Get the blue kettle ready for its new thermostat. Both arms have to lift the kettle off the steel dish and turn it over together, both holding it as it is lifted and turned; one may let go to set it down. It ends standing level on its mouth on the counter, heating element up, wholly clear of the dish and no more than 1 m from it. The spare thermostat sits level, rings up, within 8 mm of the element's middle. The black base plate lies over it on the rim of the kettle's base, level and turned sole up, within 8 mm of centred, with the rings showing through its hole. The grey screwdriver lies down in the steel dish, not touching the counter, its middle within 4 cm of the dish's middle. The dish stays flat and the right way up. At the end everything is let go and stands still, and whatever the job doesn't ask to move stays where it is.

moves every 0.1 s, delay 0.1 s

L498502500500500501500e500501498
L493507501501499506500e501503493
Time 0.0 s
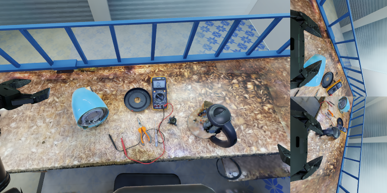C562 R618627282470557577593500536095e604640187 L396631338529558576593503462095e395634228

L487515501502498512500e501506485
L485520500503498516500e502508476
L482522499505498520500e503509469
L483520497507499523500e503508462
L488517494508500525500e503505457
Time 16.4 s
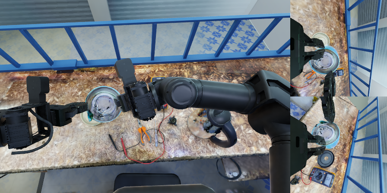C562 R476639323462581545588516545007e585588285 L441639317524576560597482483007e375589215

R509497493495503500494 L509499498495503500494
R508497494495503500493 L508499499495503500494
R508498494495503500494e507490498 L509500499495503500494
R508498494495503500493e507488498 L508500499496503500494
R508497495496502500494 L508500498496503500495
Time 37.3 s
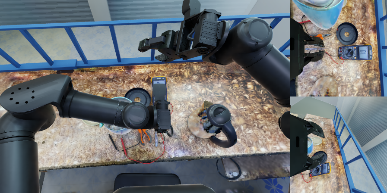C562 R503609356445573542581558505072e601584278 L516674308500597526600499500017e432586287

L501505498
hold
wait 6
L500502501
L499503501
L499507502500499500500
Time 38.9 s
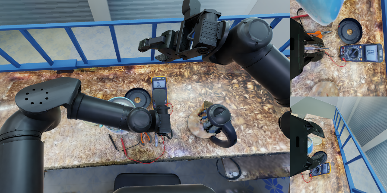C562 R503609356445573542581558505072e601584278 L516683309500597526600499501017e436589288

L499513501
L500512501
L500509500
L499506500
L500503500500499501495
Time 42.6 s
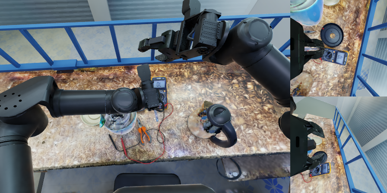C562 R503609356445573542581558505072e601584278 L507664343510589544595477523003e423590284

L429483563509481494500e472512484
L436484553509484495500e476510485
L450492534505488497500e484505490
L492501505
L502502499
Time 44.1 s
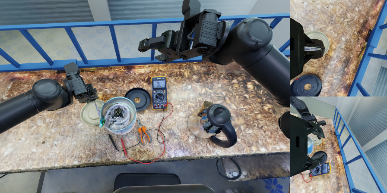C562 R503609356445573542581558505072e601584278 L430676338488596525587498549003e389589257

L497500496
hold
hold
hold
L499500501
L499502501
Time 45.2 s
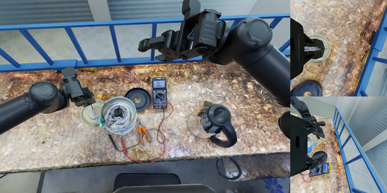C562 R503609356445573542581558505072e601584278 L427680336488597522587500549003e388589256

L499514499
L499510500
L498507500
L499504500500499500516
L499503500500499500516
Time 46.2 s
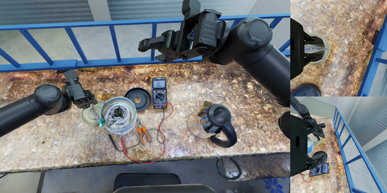C562 R503609356445573542581558505072e601584278 L427685336488597522587500549018e388590257

hold
L500495500
L500488500
L500474501500502500527
L501463502500505500527
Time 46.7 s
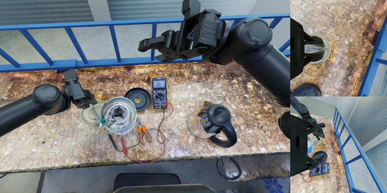C562 R503609356445573542581558505072e601584278 L427683335488597521587501549021e388590256

L501460504501510500540
L501462503501514500536
L499471503500510500526
L498479504500506500513
L499490502
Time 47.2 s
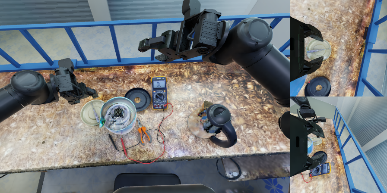C562 R503609356445573542581558505072e601584278 L427667335492597522595501532072e387584255

L500495502
L500498501
L500498501
L500498501
L500498501
hold
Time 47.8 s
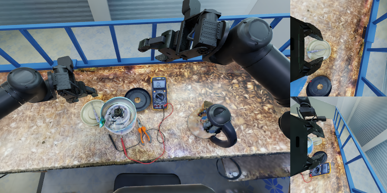C562 R503609356445573542581558505072e601584278 L427666335492597522595501532072e387584255

hold
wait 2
L502500502501501500500e501500501
L508502509502504500500e504500506
L518504518504508499500e509499513
L528507525505512498500e514498519
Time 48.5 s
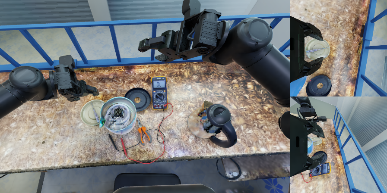C562 R503609356445573542581558505072e601584278 L429665338493596525596500527072e388583257

L534509527506516499500e519498524
L541510529506519499500e524497527
L546512526504522499500e530497530
L548514522503523500500e534497530
L548515517501524501500e537496529
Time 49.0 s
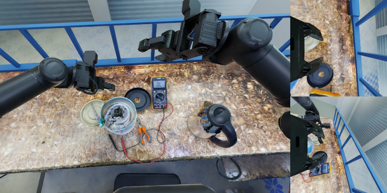C562 R503609356445573542581558505072e601584278 L450670353507593535600496493072e400582270

L547516510499524502500e541496528
L543515505498523503500e542496525
L537514500496522504500e542496521
L531512496495520505500e542497518
L525510494495518506500e540497514
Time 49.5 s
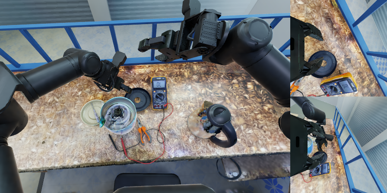C562 R503609356445573542581558505072e601584278 L473678357517595526588498452072e420580283

L519508493494515506500e537497511
L514505494495511506500e533498508
L510503495496508505500e526498505
L506502495497506504500e519499503
L502501498498504503500e511499502
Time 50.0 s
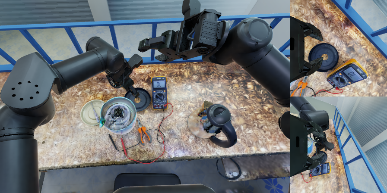C562 R503609356445573542581558505072e601584278 L482680353513598514574500433072e437579288

Le504500501
hold
hold
hold
L499501499
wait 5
R496499499499499504500e500505500
R489497499496497515500e501519498
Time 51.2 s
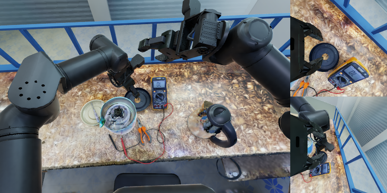C562 R503608356444572542581559505072e601585278 L482680353511599512573500431072e440579288

R486494500494495528500e503535495
R493492503492497535500e505545490
R507491506491499536500e506547486
R518492508493501532500e506541484
R519497508495503521500e505528487
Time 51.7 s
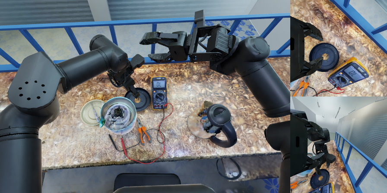C562 R499601356412536531539592502072e603600275 L482680353511599512573500431072e440579288

R510502504497502508500e502512494
R503501500
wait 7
L500502500
L500504501
L500508502
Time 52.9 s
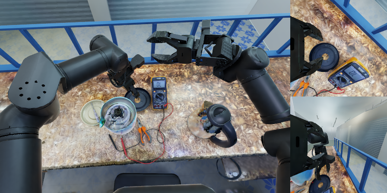C562 R502601357409526532527596498072e604607272 L482681353511599512573500431072e440580289

L500511503
L500514503
L501514503
L501514503
L501513503
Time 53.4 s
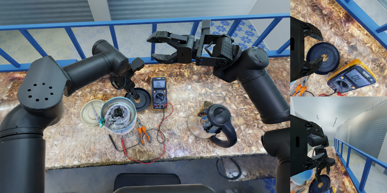C562 R502601357409526532527596498072e604607272 L482687353511599512573500431072e441583289

L501510502
L501507502
L501503503501499499494e498506500
L501501503501499499494e498505500
L500500501500500500488
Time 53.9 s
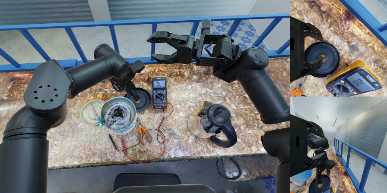C562 R502601357409526532527596498072e604607272 L482690354512599512573500431070e441586289

L500499501500500500488
L500499501500500500488
L499499502501500500488
L499499502501500500488
L500499502500500500494
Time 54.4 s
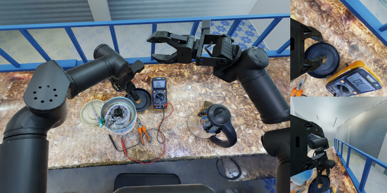C562 R502601357409526532527596498072e604607272 L482691353512599512573500432061e441586289

L501499501500500500494
L501493502500500500494
L502486503500500500504
L504480504499498494500
L505477505497496487500
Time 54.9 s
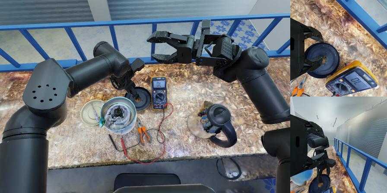C562 R502601357409526532527596498072e604607272 L483687354513598512573499432061e441585289

L505476506497495483500
L505477507497495483500
L506478505496495482500
L506478507497494482500
L505478507497494482500
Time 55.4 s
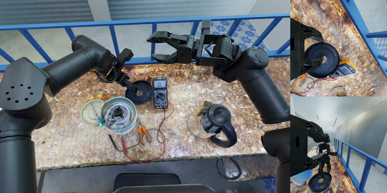C562 R502601357409526532527596498072e604607272 L486676356540591508574472439061e431583287

L506479504496495482500
L506480504496495482500
L506480505496494482500
L506481504496494483500
L506480504497495483500
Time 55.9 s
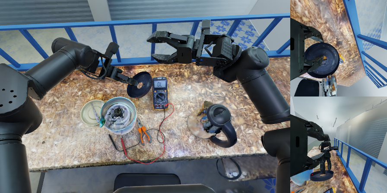C562 R502601357409526532527596498072e604607272 L489665358567574507566446448061e424585285

L507479504496495482500
L507480504496494482500
L507481504496494482500
L507481503496495482500
L507481503496495482500
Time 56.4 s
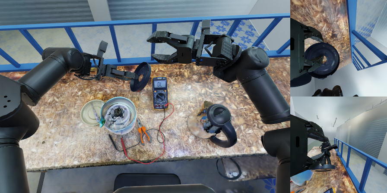C562 R502601357409526532527596498072e604607272 L493653359586550510549424458061e419590282

L507480503496494482500
L507481503496494483500
L508481502496495482500
L510480501496495482500
L509481501496495482500
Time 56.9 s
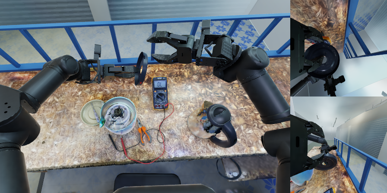C562 R502601357409526532527596498072e604607272 L497642361596521517525409468061e416596280

L509481500496495482500
L510481500496495482500
L510482500496495483500
L510481500496495483500
L510482499496496483500
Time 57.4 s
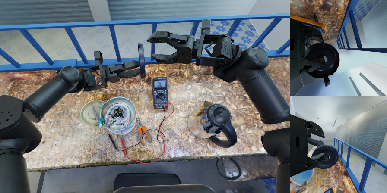C562 R502601357409526532527596498072e604607272 L502631362596491526497403475061e413604277

L510483499496496483500
L508488499497497488500
L506493498498498492500
L503495500500499496500
hold
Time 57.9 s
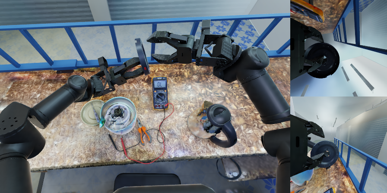C562 R502601357409526532527596498072e604607272 L506624362591472532479405478061e413610274

hold
hold
hold
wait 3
R498501502
R495502503
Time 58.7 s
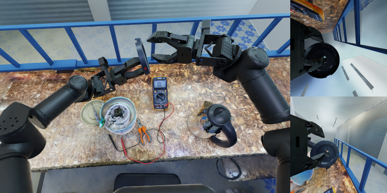C562 R502601358409526532527596498072e604607272 L506624362590471532478405478061e413610274

R493502503
R492501503
R493501503
R493501502
R494501502e492507502
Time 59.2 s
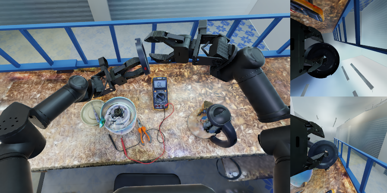C562 R500602359409526532527596498072e602607273 L506624362590471532478405478061e413610274

R495501502e492507502
R494501501
R495502501
R496502502
R497502502
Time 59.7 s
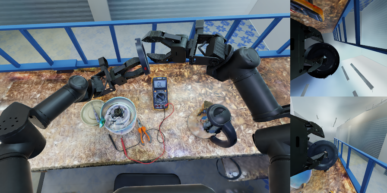C562 R498602360409526532527596498072e599609274 L506624362590471532478405478061e413610274

R496501501
R496501501
R496501501
R497501501
R497500501
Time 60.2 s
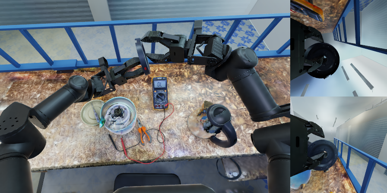C562 R497603360409526532527596498072e598609274 L506624362590471532478405478061e413610274

R497500501e494505501
R496500501e494506501
R496501500
R497502500
R497501501
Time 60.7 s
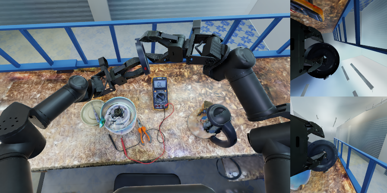C562 R495603360409526532527596498072e597610275 L506624362590471532478405478061e413610274

R496501501
R497501501500500500494
R499500501500500501494
R499500501500500500488
R499501500500500500488
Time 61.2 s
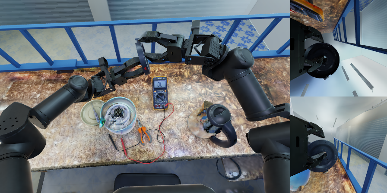C562 R495603361409525532526597498067e596610275 L506624362590471532478405478061e413610274

R499501500500500500488
R499500500500500500488
R499500500500500500494
R499500500500500500494
R500500500500500500494
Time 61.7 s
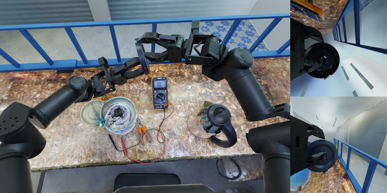C562 R495603361409525532526597498061e596610275 L506624362590471532478405478061e413610274

R500500499500500500504
hold
hold
hold
L500501500500500500514
L500501500500500500511
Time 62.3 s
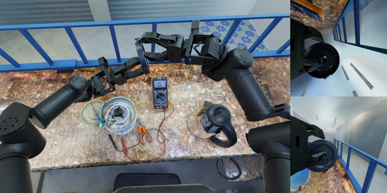C562 R494603361409525532526597498061e596611275 L506624362590471532478405478061e413610274

L500500500500500500509
hold
hold
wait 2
L494502498
L489504496
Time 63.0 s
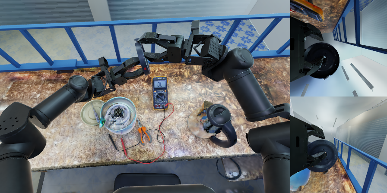C562 R494603361409525532526597498061e596611275 L506624362590471532478405478071e413610274

L477506494
L469506492
L478505495
L480493508501497501500
L477480516502495501500
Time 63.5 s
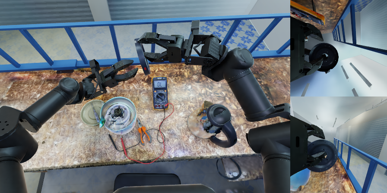C562 R494603361409525532526597498061e596611275 L495625361590471533478405477071e408609271

L470472523503494501500
L471471523503495501500
L473472522503495501500
L473472521503495501500
L480479515502496500500
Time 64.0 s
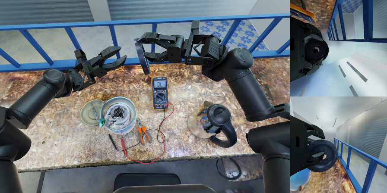C562 R494603361409525532526597498061e596611275 L481614371587471540482406471071e406604272

L487486511502497500500
L495494504
L499496501
L501498499
L501498499
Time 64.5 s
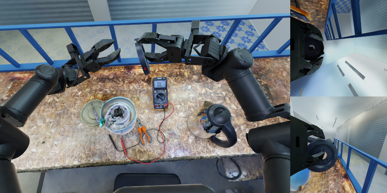C562 R494603361409525532526597498061e596611275 L476609374585471543484406469071e406602272

L501498499
L501498499
L501498499
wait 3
R487501488503495496500e497496503
R458505454511484486500e490488510
R430513412521470473500e481478518
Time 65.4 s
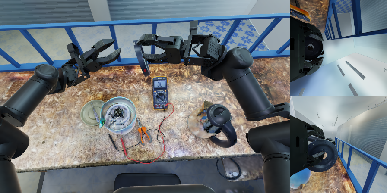C562 R491605356409530528532595503061e594609276 L476609374586471543484407468071e406602272

R425527383531459463500e472467524
R447544380538456458500e468459524
R480555399541457457500e469456520
R507554429540462460500e471457515
R518540460535470468500e476463510
